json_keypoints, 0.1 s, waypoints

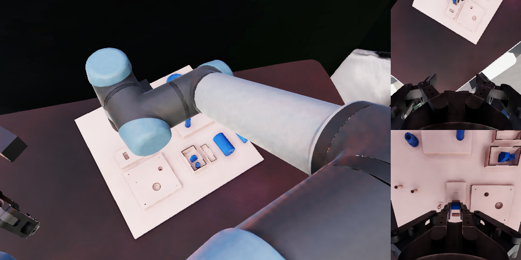R 527 68 59, 0 1 -100, -95 -32 0, 19. L 328 248 289, -3 0 -100, -68 -74 2, 85. Camera 154 2 753, 47 -11 -88, -23 -97 0
{"right": {"points": [527.0, 67.0, 179.0, 544.9, 73.8, 58.9, 508.3, 61.5, 59.0]}, "left": {"points": [331.0, 247.6, 408.9, 292.1, 209.4, 289.8, 363.2, 286.6, 288.1]}}

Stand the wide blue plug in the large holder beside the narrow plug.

{"right": {"points": [527.3, 66.2, 184.0, 536.9, 70.4, 64.0, 517.7, 63.7, 64.0]}, "left": {"points": [331.0, 247.6, 408.9, 292.1, 209.4, 289.8, 363.1, 286.7, 288.1]}}
